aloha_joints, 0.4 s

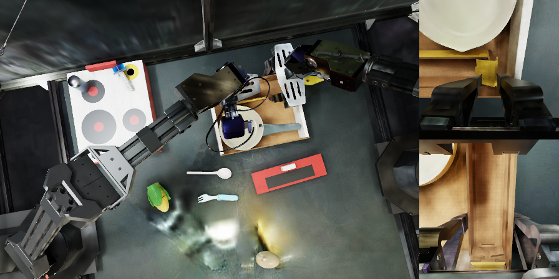R joints -45 21 15 10 45 126, 294 -141 22, 1 19 -98, 100 2 2, 50. L joints 30 48 -38 4 77 118, 295 -13 41, 8 -1 -100, 0 100 -1, 18. Camera 131 54 767, 7 -2 -100, -19 -98 0
[0.520, 0.837, -0.660, 0.071, 1.336, 2.056, 0.28, -0.792, 0.371, 0.261, 0.173, 0.787, 2.202, 0.78]

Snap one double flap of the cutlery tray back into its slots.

[0.505, 0.875, -0.699, 0.033, 1.357, 2.063, 0.24, -0.803, 0.394, 0.260, 0.167, 0.787, 2.203, 0.70]
